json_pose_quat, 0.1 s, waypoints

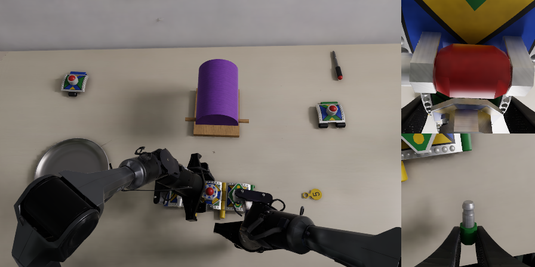R 118 -90 51, 0 0 -100, -21 -98 0, 14. L 237 4 26, -4 -50 -87, 100 -5 -2, 72. Camera 10 -1 872, 43 3 -90, 1 -100 -3
{"right": {"position": [0.118, -0.090, 0.051], "rotation": [0.001, -0.994, 0.108, 0.000], "gripper": 0.014}, "left": {"position": [0.237, 0.004, 0.026], "rotation": [0.172, 0.699, 0.667, -0.192], "gripper": 0.072}}

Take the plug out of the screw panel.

{"right": {"position": [0.117, -0.092, 0.051], "rotation": [-0.002, -0.994, 0.109, 0.006], "gripper": 0.000}, "left": {"position": [0.244, 0.001, 0.026], "rotation": [0.180, 0.689, 0.678, -0.185], "gripper": 0.096}}
